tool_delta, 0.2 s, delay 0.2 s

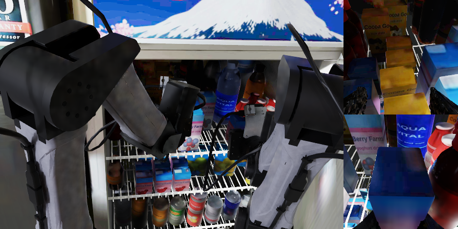R 205 458 618, -17 33 93, 98 2 17, 26. L 27 417 633, -1 36 93, 100 1 0, 60. Camera 529, 5 55 83, 100 -8 0

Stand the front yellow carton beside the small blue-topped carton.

R497505497494500501492 L498500500500499501501
